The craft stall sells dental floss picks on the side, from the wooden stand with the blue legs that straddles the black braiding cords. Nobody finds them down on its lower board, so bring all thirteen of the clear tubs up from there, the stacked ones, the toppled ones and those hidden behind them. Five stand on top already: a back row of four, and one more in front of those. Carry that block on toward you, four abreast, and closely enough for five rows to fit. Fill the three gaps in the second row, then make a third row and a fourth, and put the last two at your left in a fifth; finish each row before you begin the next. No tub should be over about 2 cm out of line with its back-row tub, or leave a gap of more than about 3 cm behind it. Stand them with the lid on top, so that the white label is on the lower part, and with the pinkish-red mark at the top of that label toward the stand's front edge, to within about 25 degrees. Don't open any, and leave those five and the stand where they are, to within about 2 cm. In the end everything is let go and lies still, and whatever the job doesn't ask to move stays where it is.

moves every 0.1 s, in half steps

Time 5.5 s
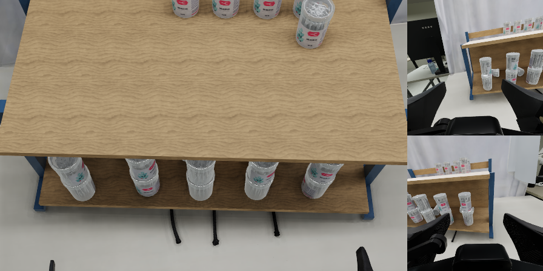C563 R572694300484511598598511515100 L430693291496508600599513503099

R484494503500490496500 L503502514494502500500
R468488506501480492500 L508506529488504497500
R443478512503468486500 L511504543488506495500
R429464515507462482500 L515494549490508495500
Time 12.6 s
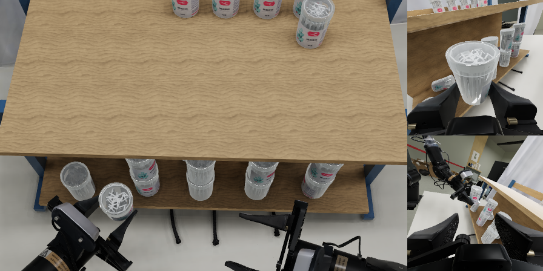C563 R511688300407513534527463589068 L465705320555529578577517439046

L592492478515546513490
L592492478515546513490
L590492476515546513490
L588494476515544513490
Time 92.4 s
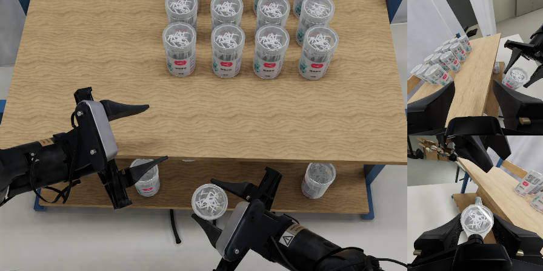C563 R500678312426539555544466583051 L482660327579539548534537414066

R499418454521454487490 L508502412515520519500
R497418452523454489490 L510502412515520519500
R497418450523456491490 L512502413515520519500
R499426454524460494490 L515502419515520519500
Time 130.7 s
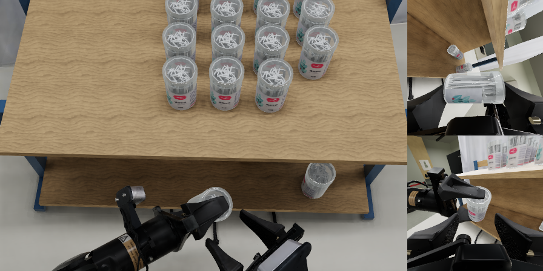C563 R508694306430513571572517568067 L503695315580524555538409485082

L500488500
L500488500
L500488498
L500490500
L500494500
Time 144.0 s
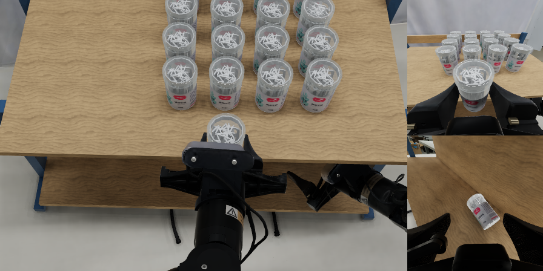C563 R549723352439545566567484573099 L508664329505537593600498495048

R509506519498496502500 L498488506506498502490
R509506519 L500488506506500502490
R509504521498496502500 L500490506506500502490
R507504516 L498490506506500502490
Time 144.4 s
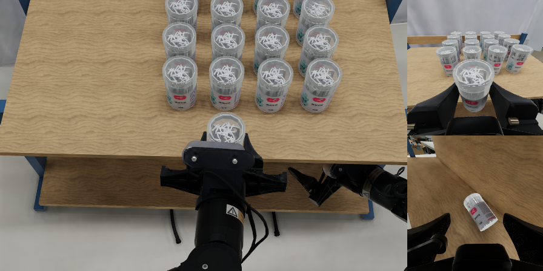C563 R549724354438545564565485574099 L508664330505536593600498495048

R507502515 L500492504
R507504513498498500500 L500496502
R507502511
R506500506
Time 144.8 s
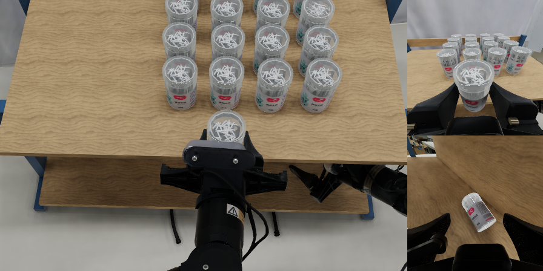C563 R550725356437545563564486575099 L508663330505534594600499495048

R506500504
R506500504
R506498504
R504498502
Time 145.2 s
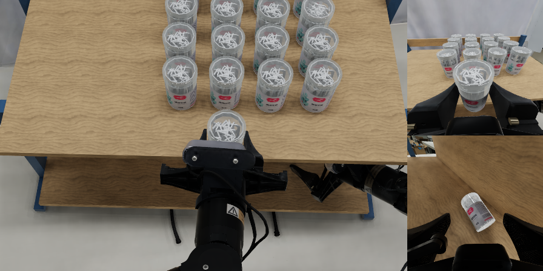C563 R550725356437546562564486575099 L508663330505534594600499495048

hold
hold
hold
R491508511 L499504512
R480514523498502500500 L500508526
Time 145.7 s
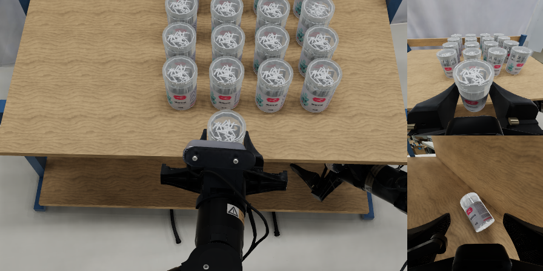C563 R550725357437546562564486575099 L508663330505534594600499495048

R468524534 L503514540
R461530539 L505514552
R467528538 L509514549
R474524532500502498500 L509512541
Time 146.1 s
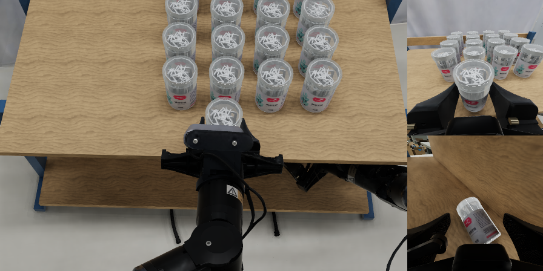C563 R544729363436545562564488576099 L507667338503535594600501497048

R480520525 L508512527
R485518519 L509512517
R491512511 L507506509
R496508506 L506502504
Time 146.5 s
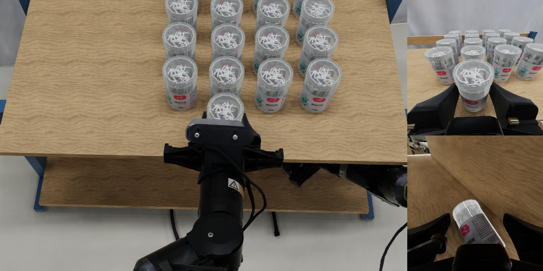C563 R541731366436545562565488575099 L507669341503534594600500497048

R498506502 L504502504
R500506502 L504502502
R500506502 L504502502
R500506500 L504502502
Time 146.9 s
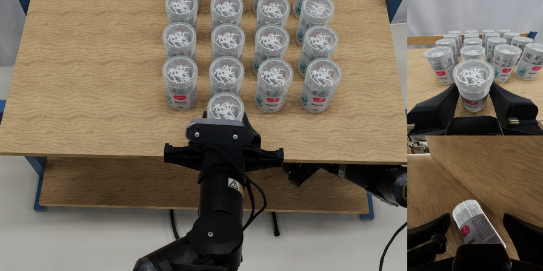C563 R541731366436545562565488575099 L508669341504534594600500496048

R500504500500502498460
R500502500500500500460
R500502500498500500460 L500500498502500500514
R500502498498500500460 L498500496502500500512
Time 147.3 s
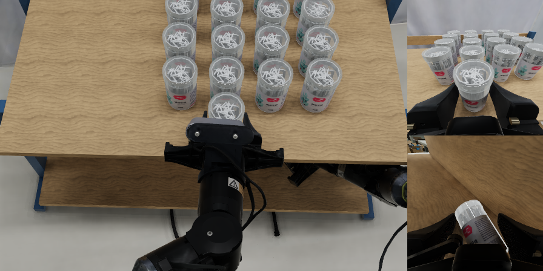C563 R541731366437545563565487575078 L508669341504534594600499495054

R500502498498500500460 L499494488500500500510
R500502498500500500460 L499490478
R502500498 L497482462
R502498498 L495476448
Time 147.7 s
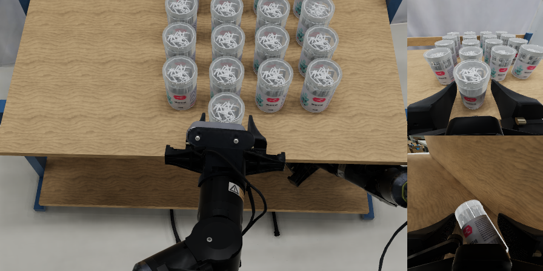C563 R541731366437545563565487575078 L508668339506533594600499494059

R504490494 L490474437
R509480489 L488474433494498498500
R520472477 L486478445488504495500
R530462468 L487482457483510491500
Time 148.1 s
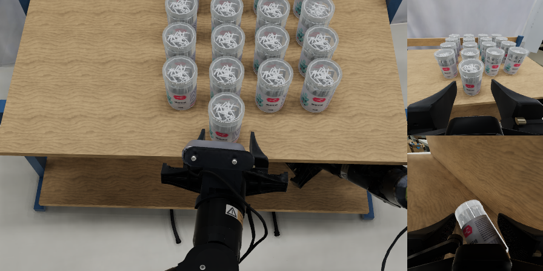C563 R542730365437546562565487575078 L508663330508534594600497493059

R533456452 L488488469479514489500
R532454440 L492492475477516488500
R507456428505496508490 L495494482479520487500
R483458423509496515490 L497492482479520487500
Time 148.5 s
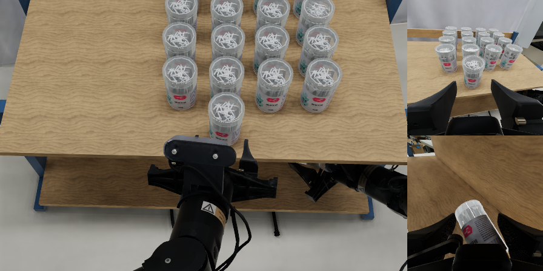C563 R547725354437547562565488575078 L506661326518544588598489485059

R465460421513494519490 L499488482479520485507
R461460423515496519490 L501490482479520485507
R459456427517498519490 L503486482481520481500
R457452429517498519490 L503482482483520479500
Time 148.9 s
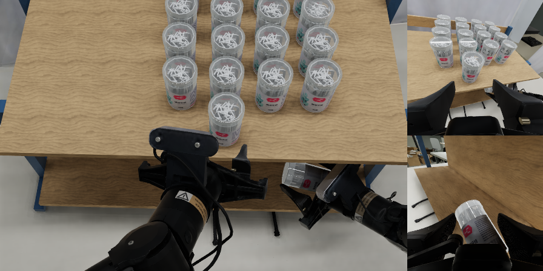C563 R542721341433539563565490576078 L505661324529553580595480478065

R458442435517498519490 L503480482483522479500
R458434439517498519490 L503480480483522479500
R460426445517498519490 L505482480483522479500
R459422447515498519490 L505480478485520479500
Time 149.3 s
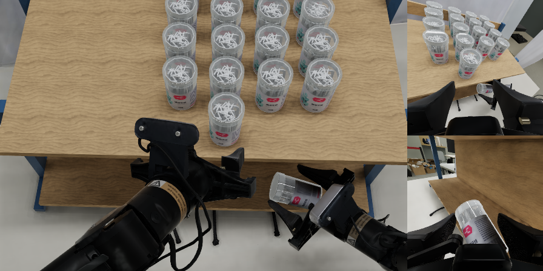C563 R535713331429530564564490576078 L504660322542557570590468472065

R461418451515498521490 L505480478485520479500
R463418451512496523490 L503478480486520477500
R465418454512496523490 L503478480486520477500
R465418456512496525490 L505478478488520475500
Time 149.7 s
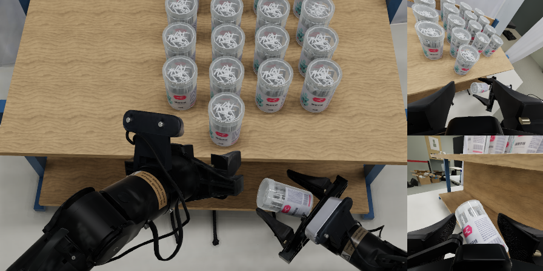C563 R528701324425518563563491577078 L503658320554558561584457467065

R467420458510496525490 L505480478488520475500
R469420460510496525490 L503482478488520475500
R470418466511496523490 L503484478488520477500
R472416470511496523490 L504486476488522477500
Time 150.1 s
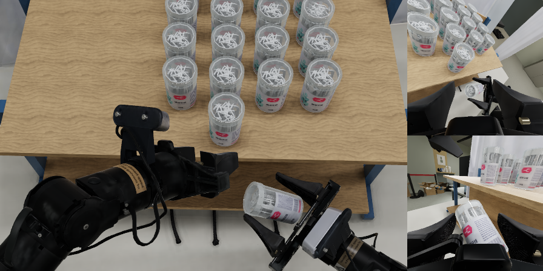C563 R522689317421506561561493579077 L503656319566555551575444464065

R471412484510496525490 L504488474486522477500
R468404494510496525490 L504488472486522477500
R470400504510498527490 L504488472486522477500
R471406508510498525490 L504488474489522479500
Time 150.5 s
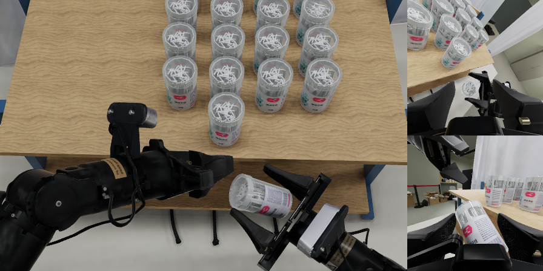C563 R516676316419494559559497581077 L502656317576551540565433462065

R481430509509500519490 L503488478493516484500
R485438509507500516490 L505488480495514486500
R487446509505500514490 L505490482495512488500
R487450509505500512490 L505490482495512490500
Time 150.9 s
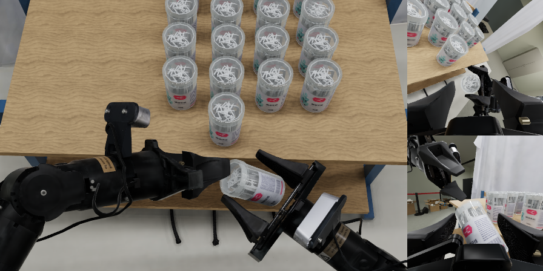C563 R513667318420486558559498581077 L502655315581547535558429461065

R491460507505500510490 L505492484497510492500
R491468507503500510490 L507494486496508494500
R494472506503500508490 L507494488498506496500
R494472506503500508490 L507494490498504496500
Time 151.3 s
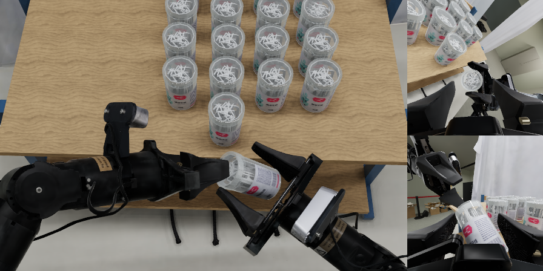C563 R511663319420483558559499581077 L502655315582546533556427461065

R494472506503500508490 L507494490498504496500
R496476506501500508490 L507496492
R496476506501500508490 L504498494
R496476506502500506490 L502500496
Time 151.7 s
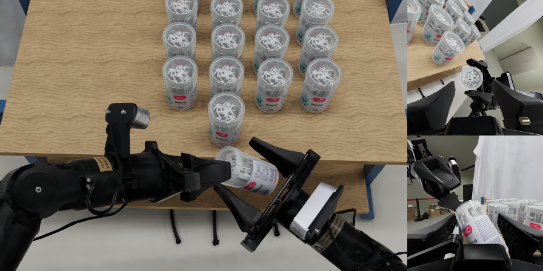C563 R510661319420481557559499581077 L502654314583545532555426460065

R496480504502500506490
R498486502
R500488502
R500490502
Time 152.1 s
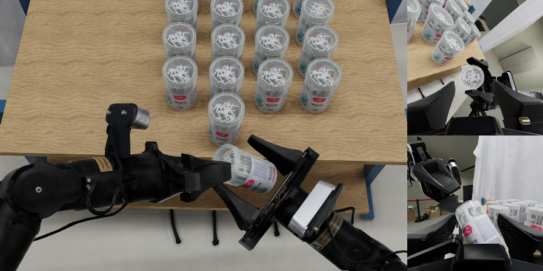C563 R510660319421480557559500581077 L502654314584545531555426460065

R502490502
R502490502
R502488500
R500490500
R500492500
R500496498
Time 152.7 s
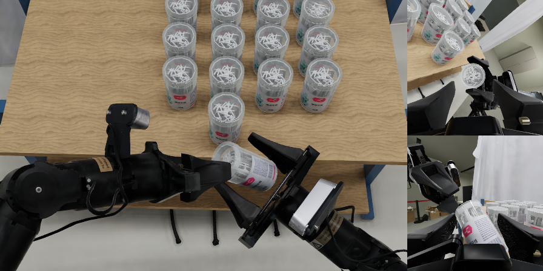C563 R510659320421479558559500581077 L502654314584545531555426460065

hold
hold
hold
hold
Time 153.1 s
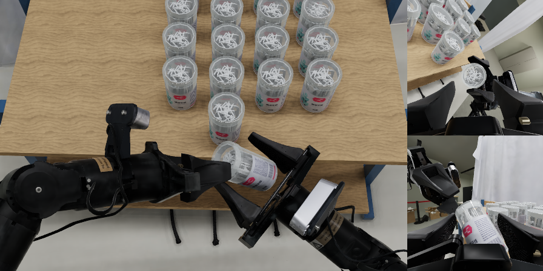C563 R510659320421478557559501581077 L502654314584545531555426460065

hold
L500498496504490498500
L501498492508480499500
L501496492514468497500
L496494496516462497500
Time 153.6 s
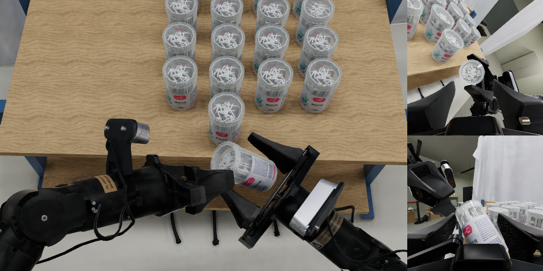C563 R510658320421478557559501581077 L503655311580543541558427463065

L494494502516466497500
L492494503516470493500
L492494503521470489500
L492494501521474487500
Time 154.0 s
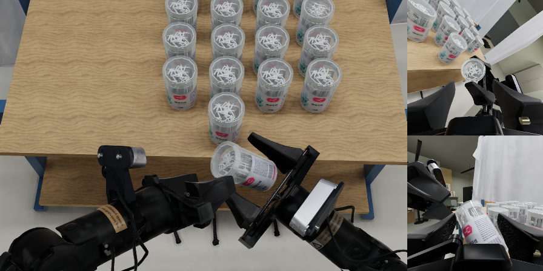C563 R510658320421478557559501581077 L503656309574538556562429467065

L492490503521478485500
L494488506517486489500
L498486506513492491500
L498486504510496495500
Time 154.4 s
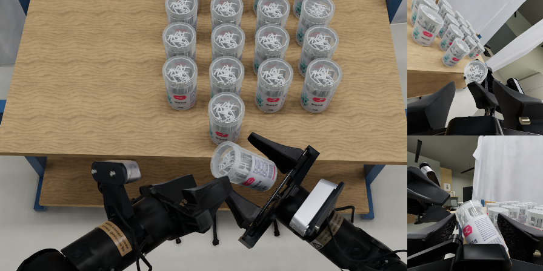C563 R510658320421478557559501581077 L502656310570531564561428467065

L500486502508498497500
L500488502506498498500
L500488504506498498500
L500490502
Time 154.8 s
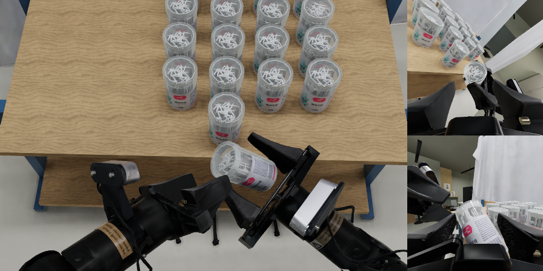C563 R510658320421478557559501581077 L502656310570530565561428467065

L500492502
L500494500
hold
hold
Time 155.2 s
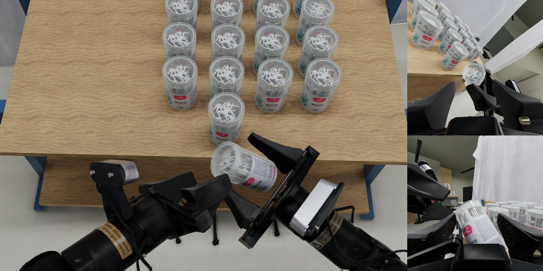C563 R510659320421478557559501581077 L502655310570528566561428466065

hold
L511504511
L523510520500500498500
L536514532
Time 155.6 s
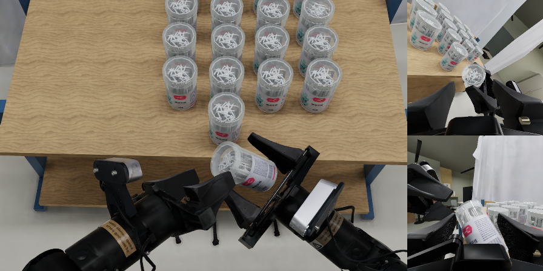C563 R510659320421478557559501581077 L503656312570527566561429465065

L545518539
L542516537
L536512530
L526510524
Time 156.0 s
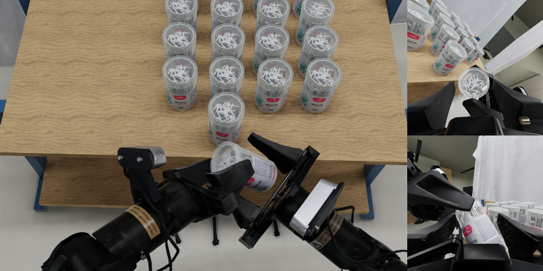C563 R510659320421478557559501581077 L509658317570527566561429465065

L521508521
L513506515
L509504509
L506502506
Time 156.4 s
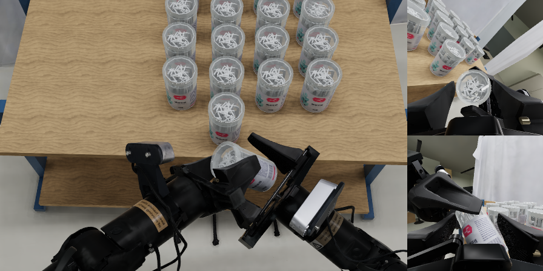C563 R510659320421478557559501581077 L511659318570527566561429465065

L504502506
L504502504
L504504504
L502502504500498500460
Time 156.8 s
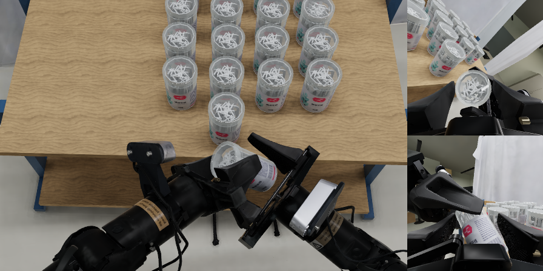C563 R510659320421478557559501581077 L512659319570527566560428465058

L502502504500498500460
L500500502500498498460
L500500500500498498460
R502500500500500500522 L500500500500498500460
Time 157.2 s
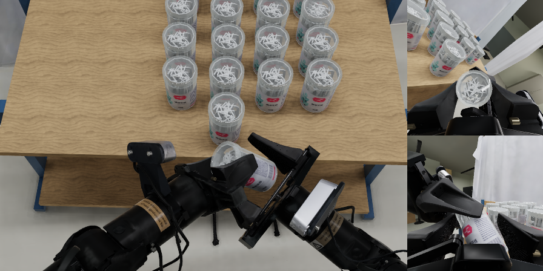C563 R510659320421478557559501581078 L512659319570527566561428466050

R504500498500500500522 L500500502500500500460
R511504493500500500518
R517506487
R532508476
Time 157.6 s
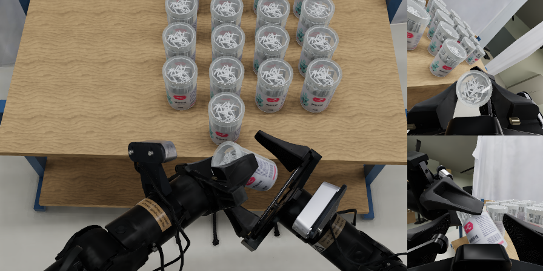C563 R511660319421478558559502581098 L512659319570528566561428466050

R542506469
R555510460500500498500 L490496503501502510490
R563512454498502498500 L480496505503502520490
R560504468491516491500 L465496510504506534490
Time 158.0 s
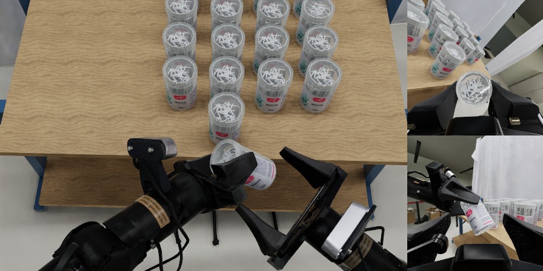C563 R520661312422479559560502580098 L511659320569530566564432464050

R555496484483528487500 L453500513503508544490
R556492504475536480500 L447500512505512550490
R557490516469538478500 L447500510505512550490
R561482518468536476500 L447504512503514550490
